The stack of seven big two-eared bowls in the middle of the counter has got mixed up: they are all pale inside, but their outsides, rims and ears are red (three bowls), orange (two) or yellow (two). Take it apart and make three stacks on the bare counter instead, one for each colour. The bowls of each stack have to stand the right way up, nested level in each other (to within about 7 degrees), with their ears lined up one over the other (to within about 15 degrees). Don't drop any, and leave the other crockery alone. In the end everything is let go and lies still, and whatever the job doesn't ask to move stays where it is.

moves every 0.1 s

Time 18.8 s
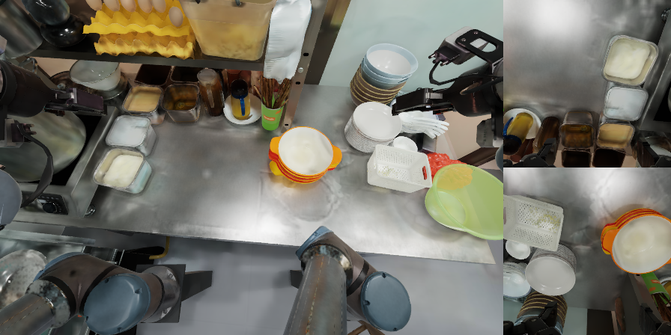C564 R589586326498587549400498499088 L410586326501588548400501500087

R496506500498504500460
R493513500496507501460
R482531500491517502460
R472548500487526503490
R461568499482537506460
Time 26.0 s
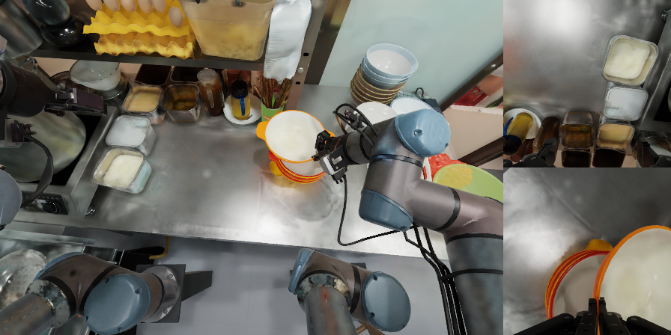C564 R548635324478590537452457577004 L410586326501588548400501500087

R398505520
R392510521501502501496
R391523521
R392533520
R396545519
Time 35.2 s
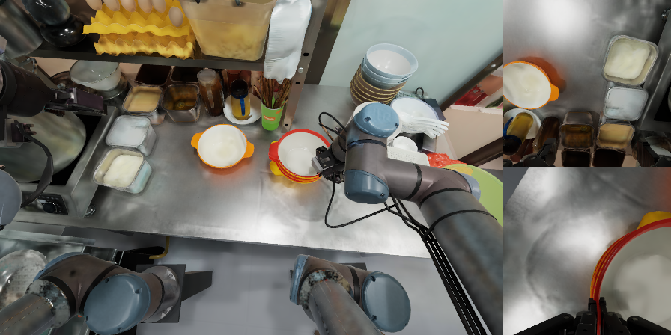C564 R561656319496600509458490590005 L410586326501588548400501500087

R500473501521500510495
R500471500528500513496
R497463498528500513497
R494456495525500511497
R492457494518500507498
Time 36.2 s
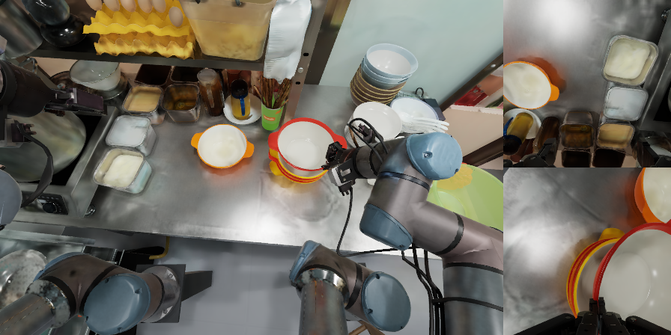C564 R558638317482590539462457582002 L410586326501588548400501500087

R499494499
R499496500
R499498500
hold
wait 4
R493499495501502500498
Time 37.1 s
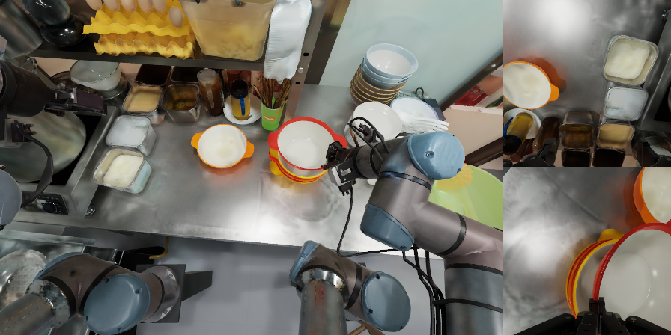C564 R558637317482590539462457582002 L410586326501588548400501500087

R486499489500504500498
R467500475500510500498
R451501462500514500498
R437501453500518500498
R429501448500521500498
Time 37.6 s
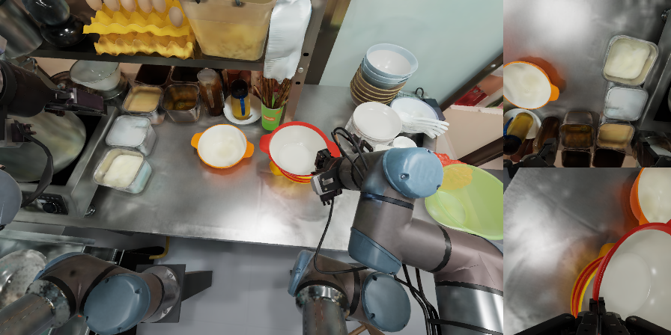C564 R547637309487590541471457586002 L410586326501588548400501500087

R427502446500522500498
R427502447501522501498
R426506447501522501498
R424509447501522501498
R421522446501523500498
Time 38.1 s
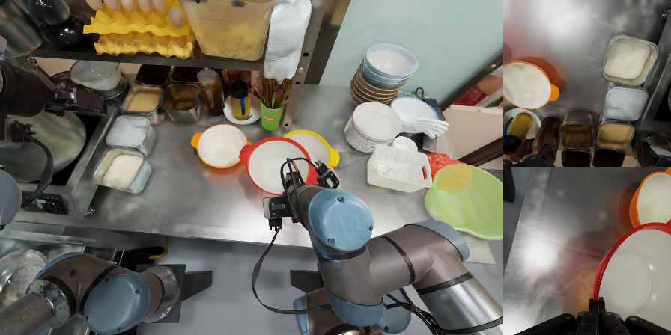C564 R524638294496591542491458590002 L410586326501588548400501500087

R417534446501524500498
R419552448501523500498
R422566450502522500498
R441573462502517499498
R459577472502512499498
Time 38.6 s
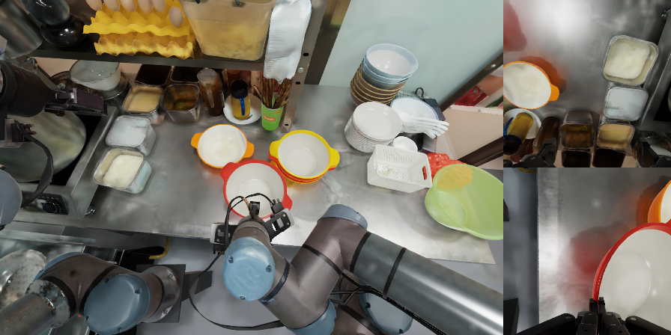C564 R501653279505590542512457590002 L410586326501588548400501500087

R477567483501507499498
R489557490500503499498
R496542495
R499530498
R501519499
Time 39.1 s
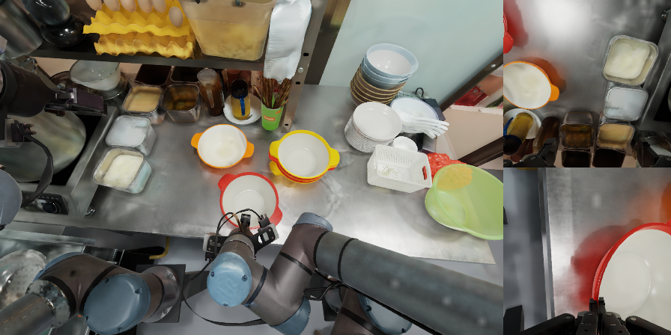C564 R496669276508590543516457589002 L410586326501588548400501500087

R501512499
R502507499
R502504499
R502503500
R501502500
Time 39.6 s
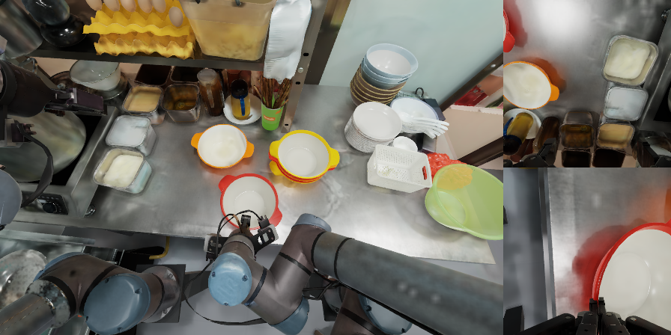C564 R496671276508590543515457589002 L410586326501588548400501500087

hold
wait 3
R501501500500501500526
R501500500500501500526
R501500500500501500526
R501500500500500500526
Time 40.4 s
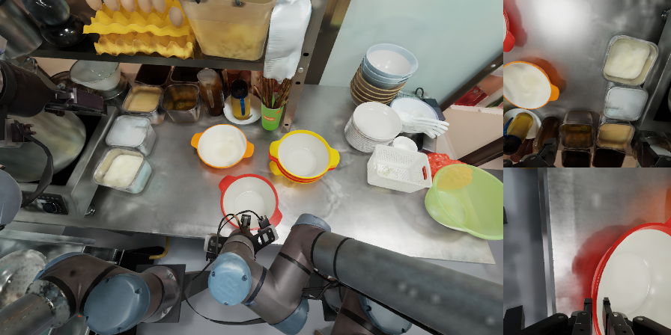C564 R497671276508590543516457589021 L410586326501588548400501500087

R500492496500500500514
R499485493
R503469490500498500500
R507455490499496500500
R528455509496489501500
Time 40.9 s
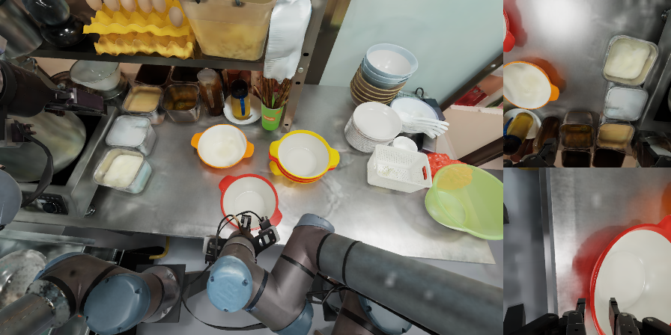C564 R497665274507590542515457589028 L410586326501588548400501500087

R546458528492483501500
R562466545490479501500
R572473555489476500500
R577476561488474500500
R579478565488472499500
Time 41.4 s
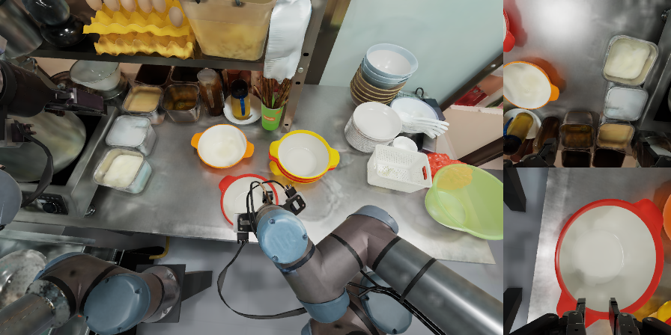C564 R515655287499594533495467594028 L410586326501588548400501500087

R582478568488471499500
R584477571488471498500
R586476573488470498500
R588476574488470497500
R583478568488472496500
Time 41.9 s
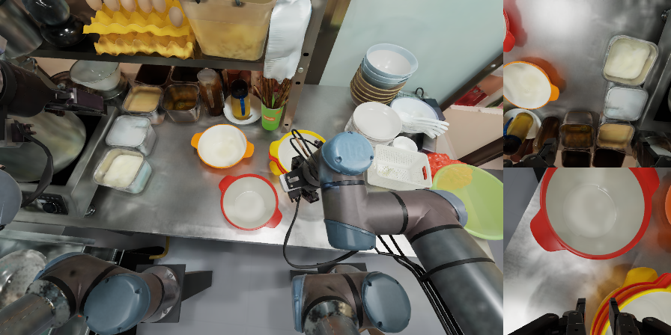C564 R539648309494598519466480592028 L410586326501588548400501500087

R577480563489474496500
R564484552491479496500
R552487542493483497500
R538491530495488498500
R527494521497491498500
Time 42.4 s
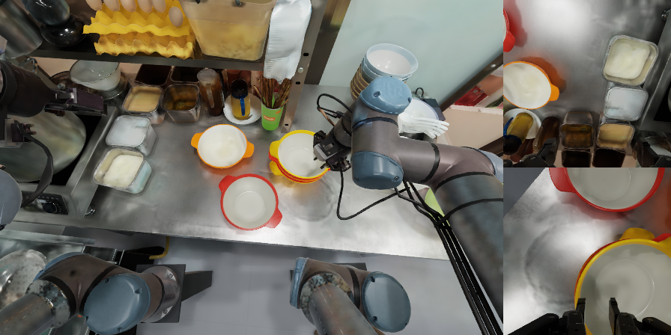C564 R558643324495599509446490584028 L410586326501588548400501500087

R516496513498495499500
R510498507499497499500
R505499503
R503499501
hold
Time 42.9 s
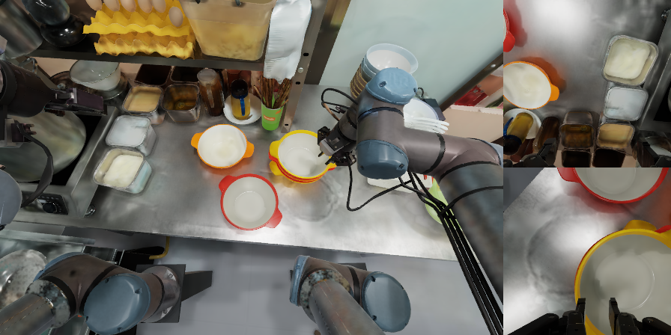C564 R561643326495600508443491582028 L410586326501588548400501500087

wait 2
R503507496
R506514492
R509531486
R511545482
R510549484
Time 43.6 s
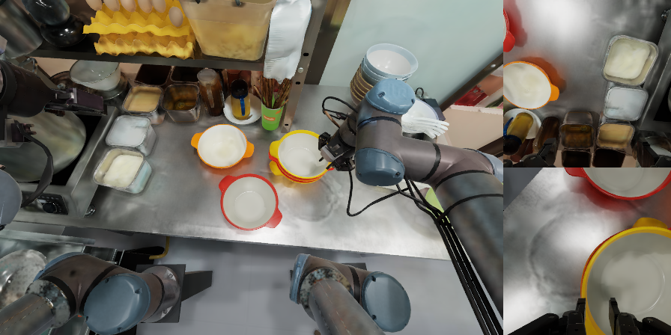C564 R563649324496600507443491582028 L410586326501588548400501500087

R507548488
R504538493
R502529496
R500519498
R500511498
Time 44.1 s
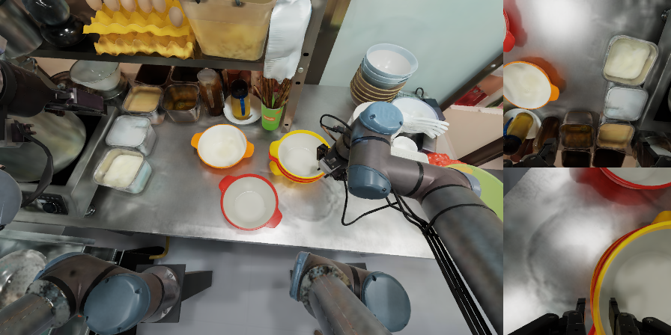C564 R564659321496600508443491582028 L410586326501588548400501500087

R500506499
R500504499
R500502499
hold
hold
hold
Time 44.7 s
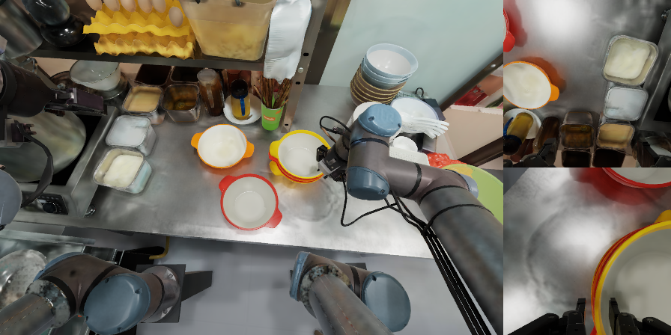C564 R564660321496600508443491582028 L410586326501588548400501500087

R499501500500500501472
R499501500500500501472
R499501500500500500472
hold
R500501500500500500485
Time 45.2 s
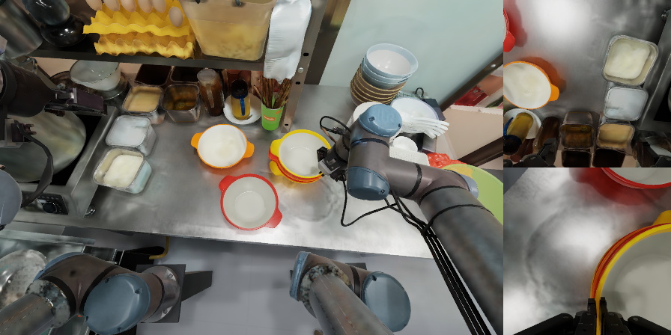C564 R564660321495600508443491582006 L410586326501588548400501500087

R500501500499500500494
R500497499499500500495
R500493499499500500495
R500486500504500504495
R500479500510500507495
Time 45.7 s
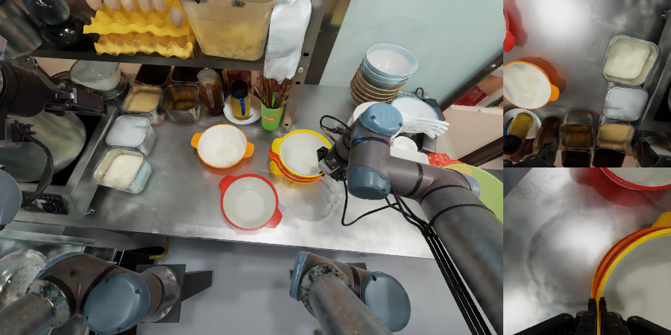C564 R564659321494600508443490582005 L410586326501588548400501500087

R500474501519500513495
R500472500525500518496
R496463499525500517497
R493456499523500515497
R490457498517500510498
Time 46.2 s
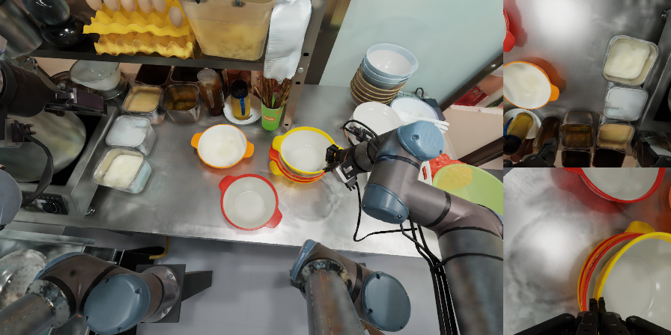C564 R563650321479593529447464577003 L410586326501588548400501500087

R490460498511500506498
R491469498506500504498
R493477498503500502498
R496485499
R497491500
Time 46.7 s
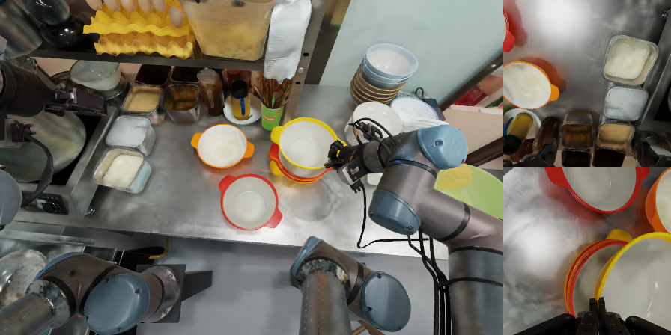C564 R561641320475590535449457574003 L410586326501588548400501500087

R499494500
R499496500
R499497500
R500498500
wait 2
R492499498
R483499496
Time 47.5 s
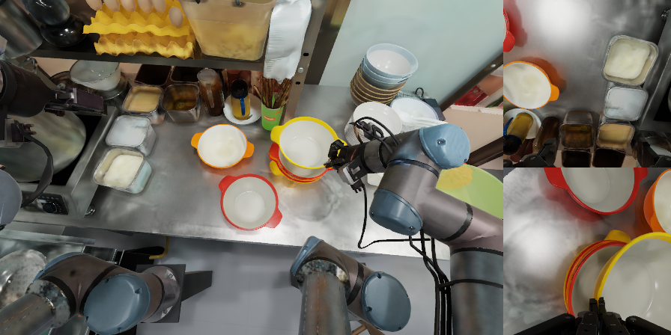C564 R560640320475590536449457574003 L410586326501588548400501500087

R461499489
R442500483500499500498
R421500476500498500498
R406500472
R396502468500497500498
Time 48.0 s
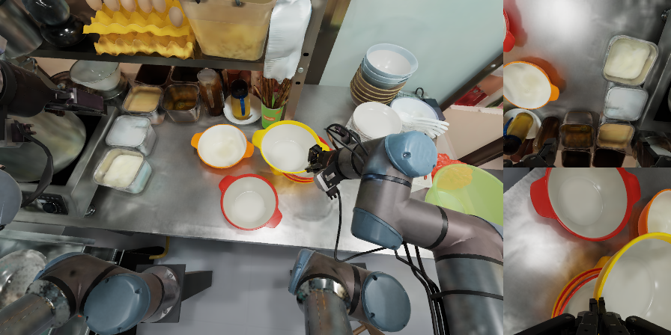C564 R542640315475590535448457573002 L410586326501588548400501500087

R390504466
R387508465500497500498
R386511464
R386514464501497500498
R385516464
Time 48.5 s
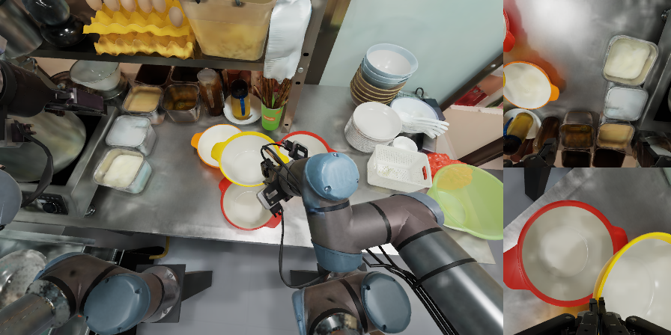C564 R509643306474590534445457572002 L410586326501588548400501500087

R385518464501497500498
R385520464
R386525464
R387529464500498501498
R391536465500498501498
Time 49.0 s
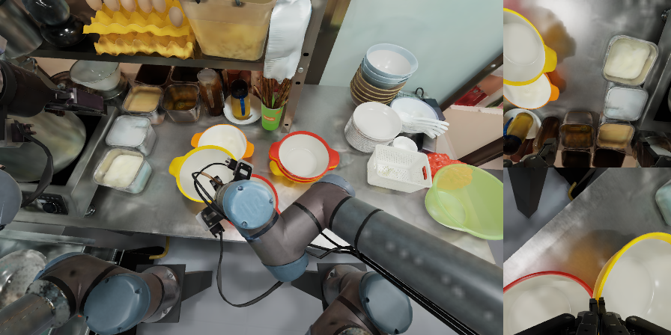C564 R476649296474590534444457571002 L410586326501588548400501500087

R395542466500497501498
R412549472
R429554476
R452551484
R470545489
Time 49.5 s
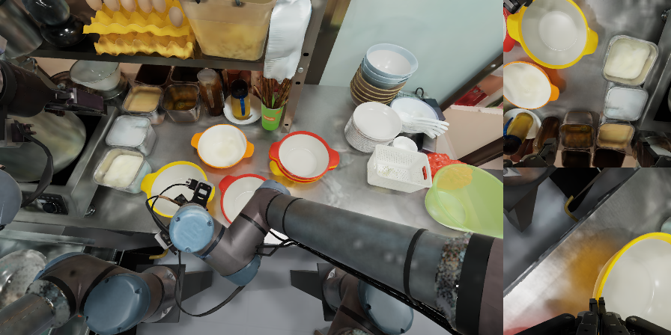C564 R451663289472590533442457569002 L410586326501588548400501500087

R483534494
R491525496
R495516498
R498510498
R499506499
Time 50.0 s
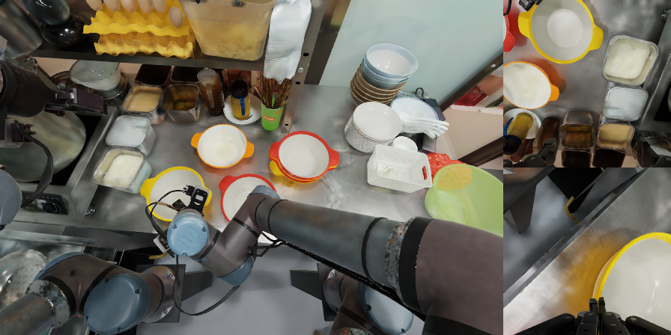C564 R448670288472590533442457569002 L410586326501588548400501500087

R499503499
R500502499
hold
hold
hold
R500500499500500500526
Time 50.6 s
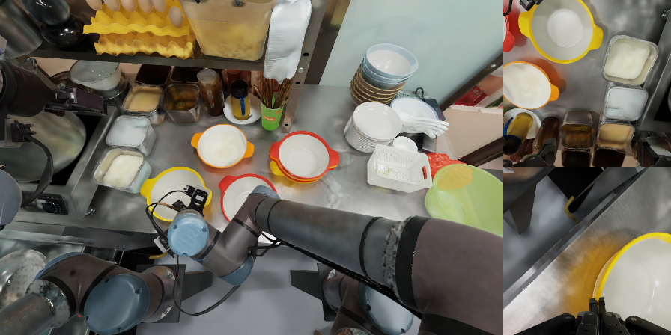C564 R448671288472590533442457569002 L410586326501588548400501500087

R500500499500500500526
R499500499500500500526
R499500499500500500526
R502493497500500500514
R504486494
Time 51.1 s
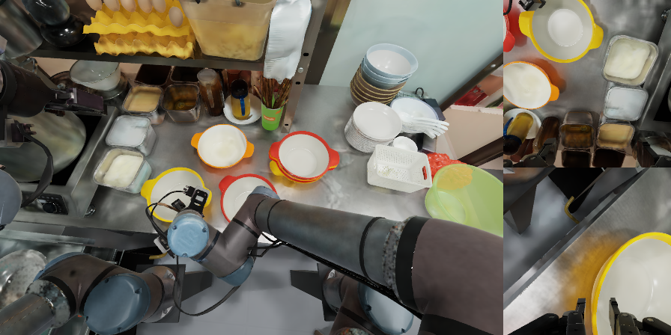C564 R448671287472590533442457569028 L410586326501588548400501500087

R513472491
R521460489500501499500
R544459499498503498500
R564463510496504496500
R583470523494506495500
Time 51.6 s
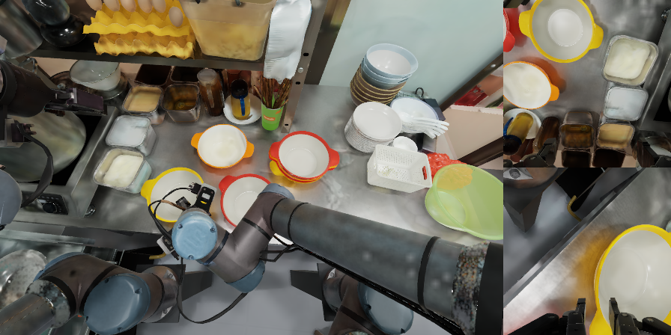C564 R457660287474591533443458571028 L410586326501588548400501500087

R595477531493507494500
R602482536492508494500
R605485538492508494500
R606486539491509494500
R607487540491509494500
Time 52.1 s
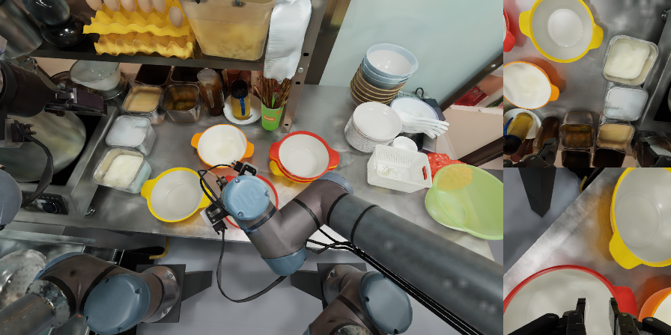C564 R487655298482595527447468578028 L410586326501588548400501500087

R607487540491509495500
R607487540491509495500
R607486540491509495500
R608486540491509495500
R607485540491508495500
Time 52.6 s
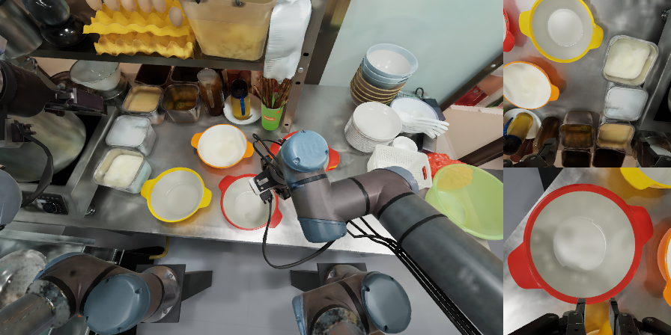C564 R519651310490598519453479586028 L410586326501588548400501500087

R607485540491508495500
R599486537491508496500
R591487534492507497500
R575489528493506497500
R561492522494505498500
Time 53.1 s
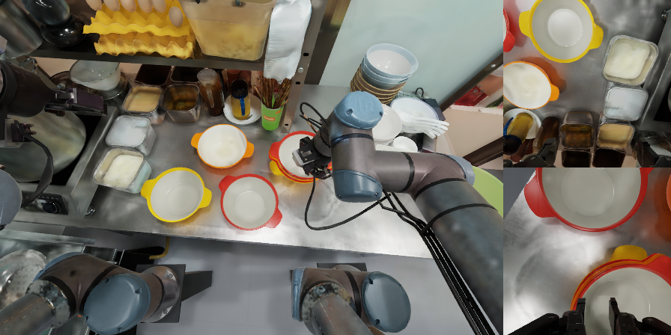C564 R548647321495599511459488590028 L410586326501588548400501500087

R544494516496504498500
R531496511497502499500
R519497507
R511498504
R506498502
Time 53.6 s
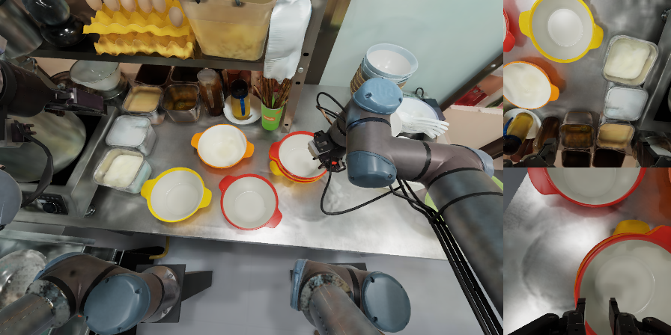C564 R557646324497600508461491592028 L410586326501588548400501500087

R503499501
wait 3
R504506496
R507513492
R510529486
R512543482
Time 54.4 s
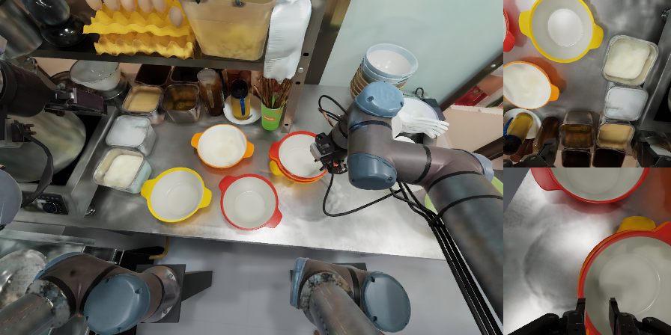C564 R559649323497600508461492592028 L410586326501588548400501500087

R510547485
R507547489
R504538493
R502529496
R501518498
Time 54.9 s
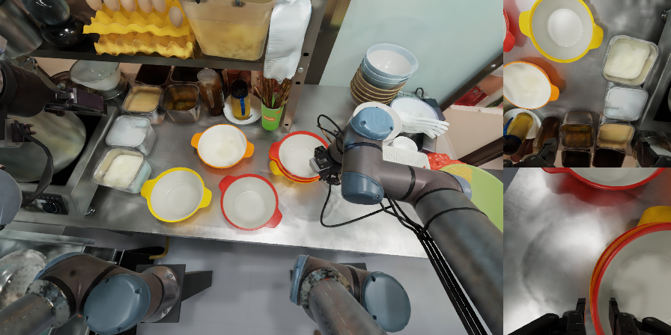C564 R561661320497600508461491592028 L410586326501588548400501500087

R500511499
R500506499
R500503499
hold
hold
hold
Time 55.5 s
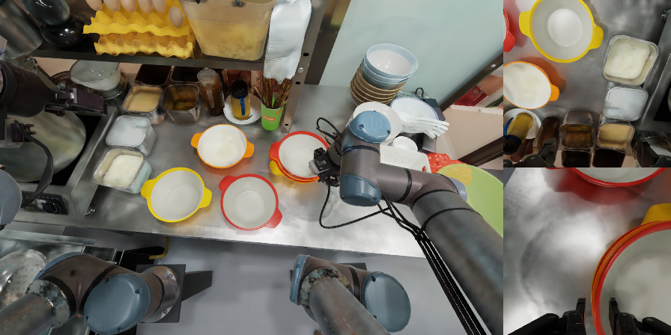C564 R561663319497600508461492592028 L410586326501588548400501500087

R500501500500501500472
R500501500500501500472
R500501500500501500472
hold
R500501500500500500485
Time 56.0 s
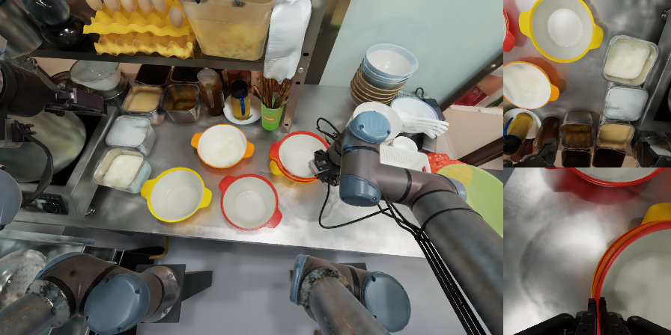C564 R561663319497600508461491592005 L410586326501588548400501500087

R500501500500500500495
R500496500500500500495
R500492499500500500495
R500485499506500503495
R500478500512500505495
R500473501521500509495
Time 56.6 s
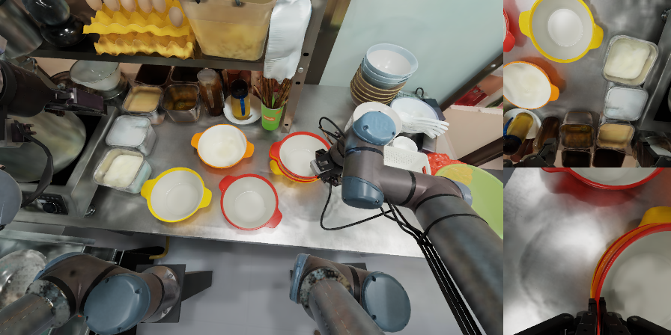C564 R561660319495599512462487592004 L410586326501588548400501500087

R500471500529500512496
R497463498528499512497
R494456496526499510500
R492457495518499507500
R491460494511500504500
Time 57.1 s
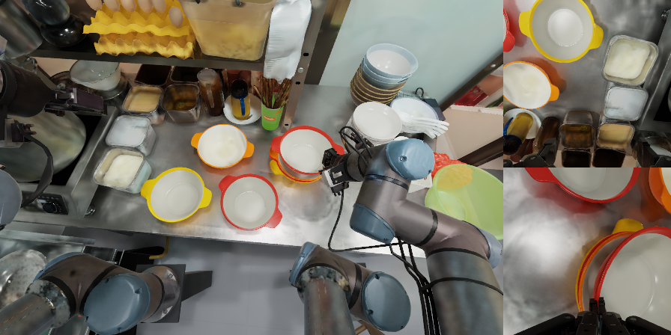C564 R560650318484592536465460585003 L410586326501588548400501500087

R492469494506500502498
R494477496503500501498
R496484497
R498490499
R499494499
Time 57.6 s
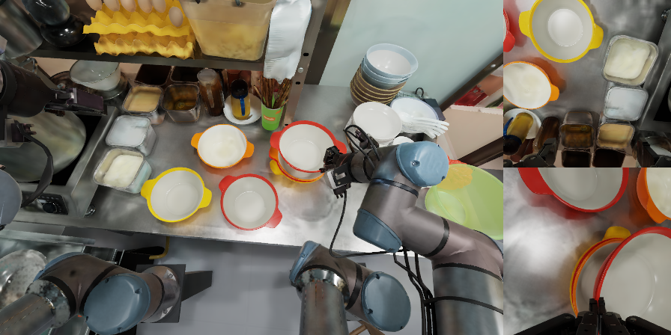C564 R558644317483590540465457583002 L410586326501588548400501500087

R500496500
R500497500
R500497501
R500498501
R500498501
R500498501
R500498501
R500498501
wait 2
